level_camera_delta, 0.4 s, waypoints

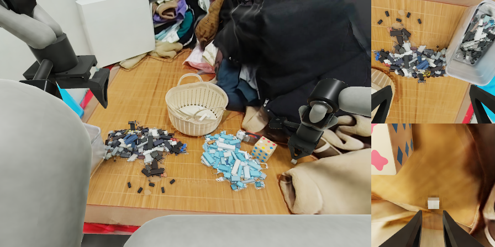R 363 509 350, 5 100 -6, 70 1 72, 23. L -220 246 301, 0 100 3, -100 0 -5, 89. Base. Camera 549, 0 72 70, 100 1 0

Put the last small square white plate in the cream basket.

R503527501500499500499 L500500500500500500500 B500500500
